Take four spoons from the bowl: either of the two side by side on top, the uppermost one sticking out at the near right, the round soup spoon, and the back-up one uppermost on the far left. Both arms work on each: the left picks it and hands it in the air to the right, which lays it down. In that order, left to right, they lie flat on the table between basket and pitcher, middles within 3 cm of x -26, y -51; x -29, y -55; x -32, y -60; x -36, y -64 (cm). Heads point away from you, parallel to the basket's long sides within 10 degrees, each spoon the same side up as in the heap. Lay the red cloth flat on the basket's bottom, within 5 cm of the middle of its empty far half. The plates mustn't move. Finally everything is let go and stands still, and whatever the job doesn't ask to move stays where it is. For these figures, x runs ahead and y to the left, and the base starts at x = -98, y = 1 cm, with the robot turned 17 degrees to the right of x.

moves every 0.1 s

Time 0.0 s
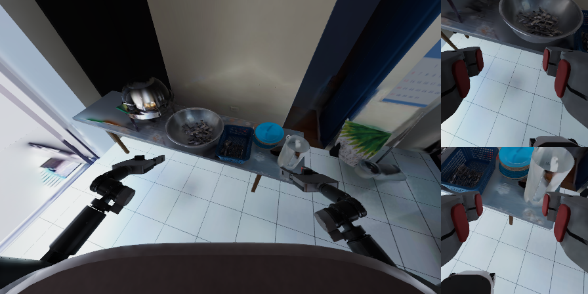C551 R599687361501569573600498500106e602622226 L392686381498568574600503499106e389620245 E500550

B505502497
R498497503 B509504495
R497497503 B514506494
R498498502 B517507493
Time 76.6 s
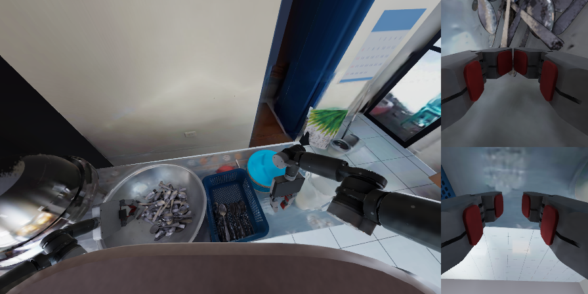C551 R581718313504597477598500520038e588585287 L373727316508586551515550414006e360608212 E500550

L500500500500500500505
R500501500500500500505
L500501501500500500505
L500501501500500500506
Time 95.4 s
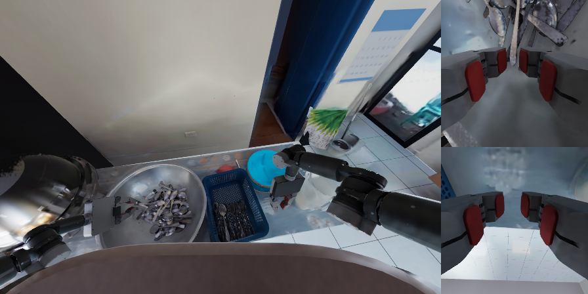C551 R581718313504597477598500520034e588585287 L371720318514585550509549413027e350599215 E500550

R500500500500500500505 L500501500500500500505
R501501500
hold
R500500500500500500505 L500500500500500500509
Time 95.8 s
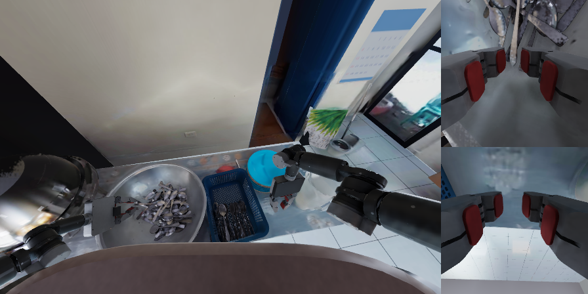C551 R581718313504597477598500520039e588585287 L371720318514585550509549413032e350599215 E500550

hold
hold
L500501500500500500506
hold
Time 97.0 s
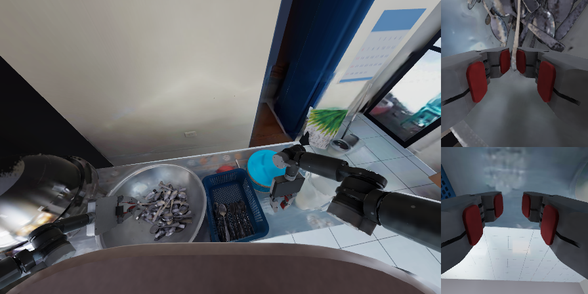C551 R581718313504597477598501520038e588585287 L374717318512586549507549413020e352601214 E500550

L511495498499500502506
L513496500500500502500
L513497500499500503500
L515498500499500502500
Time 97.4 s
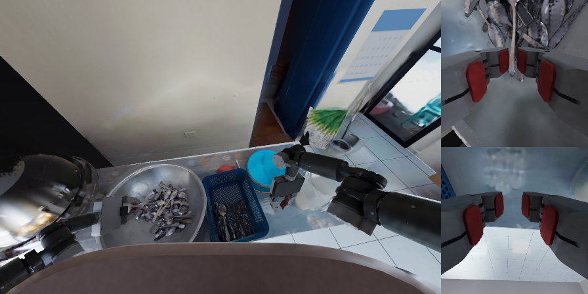C551 R581718313504597477598501520034e588585287 L380716316507588547505547412025e357605212 E500550

L514497501499500502507
R500501500500500500505 L512498499
L512497500499500502500
L507499500
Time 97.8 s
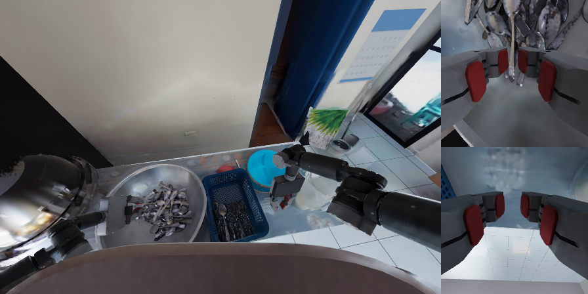C551 R581718313504597477598501520034e588585287 L385715316505589546504546411027e360608213 E500550

L508499502500500501505
R500500500500500500505 L508500500
L508500499499500501500
L507500500499500501507
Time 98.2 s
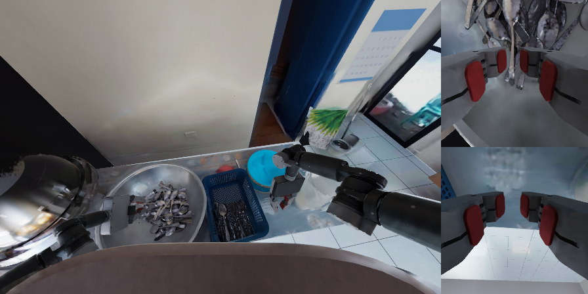C551 R581718313504597477598501520035e588585287 L387715316503589545503545411029e363610214 E500550

R500501500500500500506 L507499501
L506499500500500501500
L505500500
L506500500500500501507
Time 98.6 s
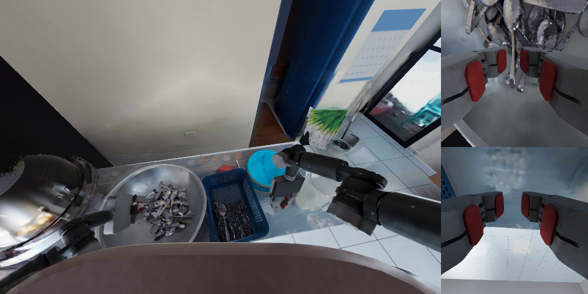C551 R581718313504597477598501520037e588585287 L390715316502589545502545411029e365612215 E500550

L505500500
L504500500
L503500500499500501505
R500500499500500500505 L503500500499500501505
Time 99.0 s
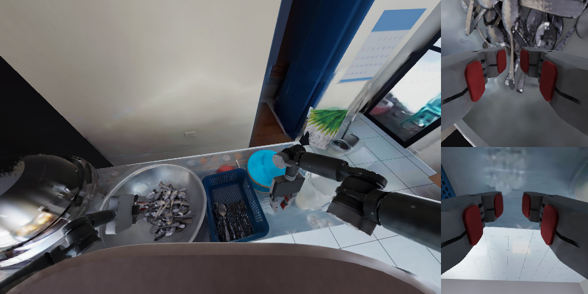C551 R581718313504597477598501520039e588585287 L391715315501590544501544410030e366613215 E500550

L504500501
L503500500
L503500501500500501506
L502500500
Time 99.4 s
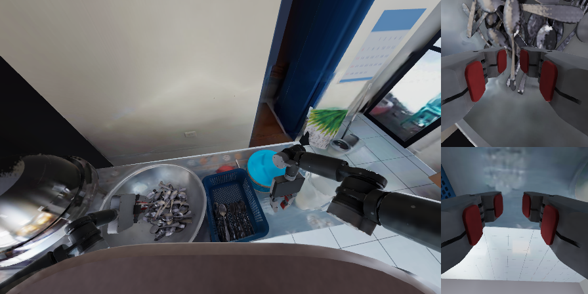C551 R581718313504597477598500520039e588585287 L392714316500590544501544410026e368614216 E500550

L503500500
L503501500
L503501500500500500507
L502500500
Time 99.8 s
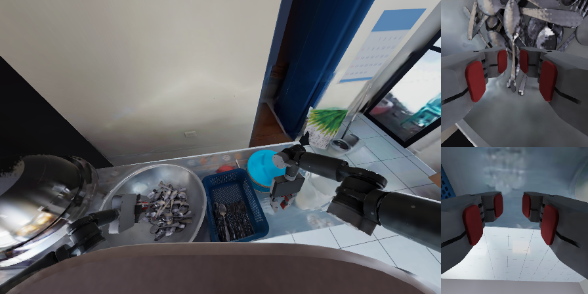C551 R581718313504597477598500520038e588585287 L394714316500590544501544410024e369614216 E500550

L502500500
L502500500500500501505
hold
hold
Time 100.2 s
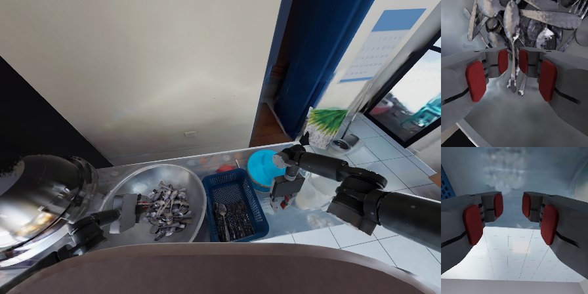C551 R581718313504597477598500520036e588585287 L394714316499590544500544410023e369615216 E500550

hold
L500500500500500500507
hold
hold
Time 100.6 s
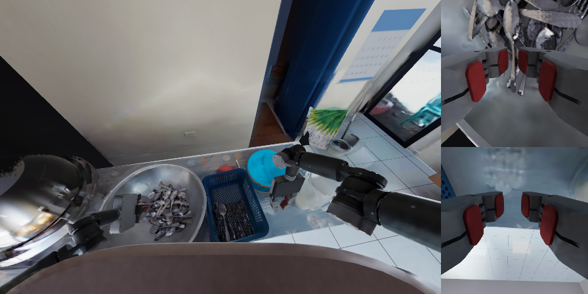C551 R581718313504597477598500520034e588585287 L394714316499590544500544410022e369615216 E500550

hold
L500501500500500500506
hold
hold
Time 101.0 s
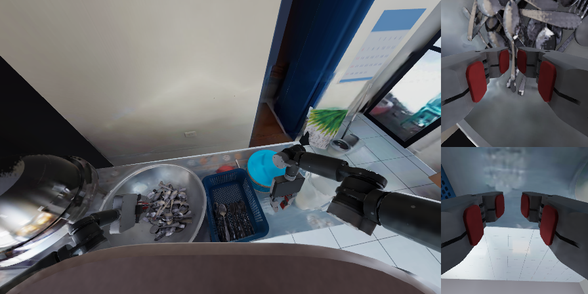C551 R581718313504597477598500520034e588585287 L394714316499590544500544410023e370615216 E500550

hold
L501500501500500500505
hold
hold
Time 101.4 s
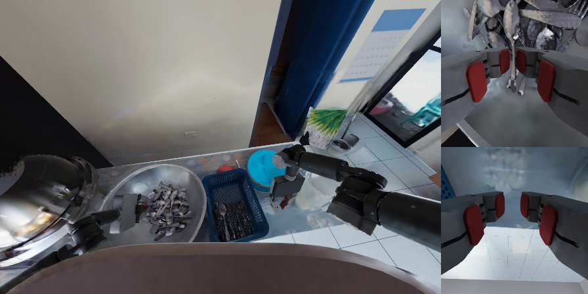C551 R581718313504597477598500520035e588585287 L394714316499590544500544410023e370615216 E500550

R500501501500500500505 L500501500500500500506
hold
hold
hold
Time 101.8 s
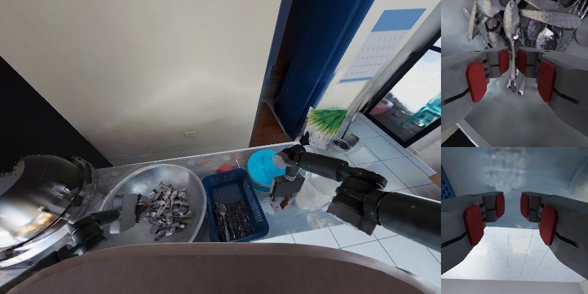C551 R581718313504597477598500520036e588585287 L394714316499590544500544410025e370615216 E500550

R500501500500500500506 L500500500500500500507
hold
hold
R500501500500500500506 L500501500500500500505
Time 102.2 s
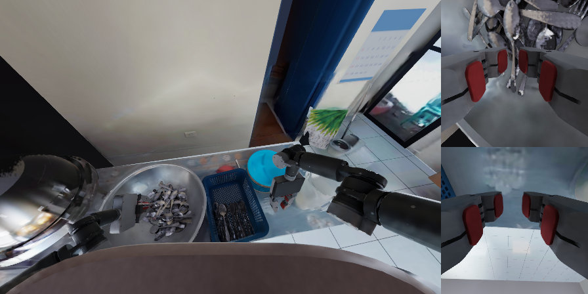C551 R581718313504597477598500520039e588585287 L394714316499590544500544410025e370615216 E500550

hold
hold
hold
L500501500500500500507
